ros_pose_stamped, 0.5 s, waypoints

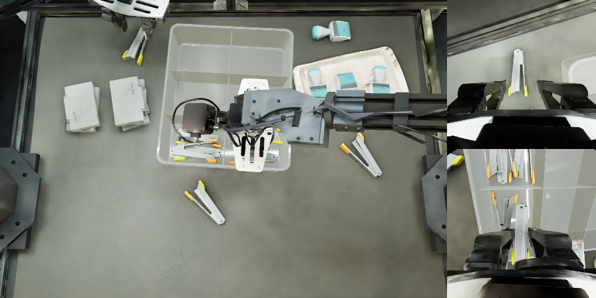R 114 -47 88, 17 -4 -98, 98 -6 17, 18. L 341 192 62, 1 -1 -100, -27 -96 0, 44. Camera -120 -1 850, 26 2 -97, 1 -100 -1
right_pose: {position: {x: 0.1136, y: -0.0473, z: 0.0877}, orientation: {x: 0.727, y: 0.681, z: 0.048, w: 0.073}}
right_gripper: {position: 0.0177}
left_pose: {position: {x: 0.3414, y: 0.1917, z: 0.0620}, orientation: {x: 0.990, y: -0.138, z: 0.006, w: 0.002}}
left_gripper: {position: 0.0444}

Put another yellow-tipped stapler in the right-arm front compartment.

right_pose: {position: {x: 0.1167, y: -0.0444, z: 0.0982}, orientation: {x: 0.726, y: 0.682, z: 0.057, w: 0.067}}
right_gripper: {position: 0.0006}
left_pose: {position: {x: 0.3461, y: 0.1968, z: 0.0611}, orientation: {x: 0.991, y: -0.132, z: 0.006, w: -0.001}}
left_gripper: {position: 0.0454}
